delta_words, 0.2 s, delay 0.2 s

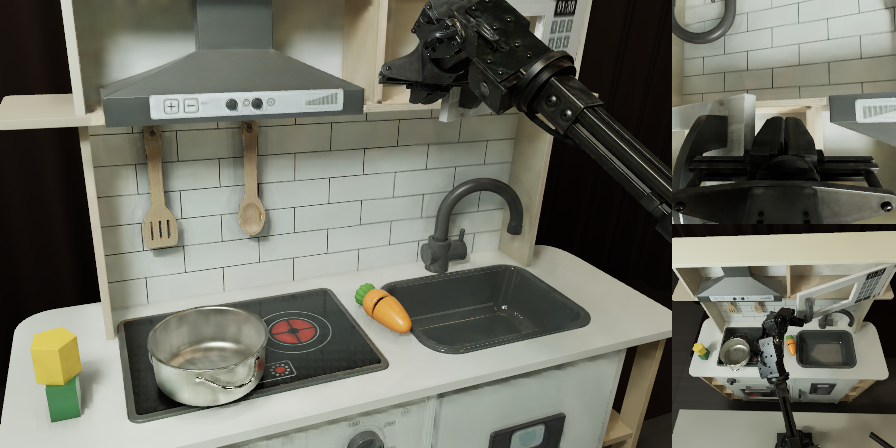R 90 106 615, -9 48 87, -100 -2 -9, 0. Camera 460, 1 38 92, 100 -3 0

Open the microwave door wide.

R right 49 up 1 near 35 cw 4
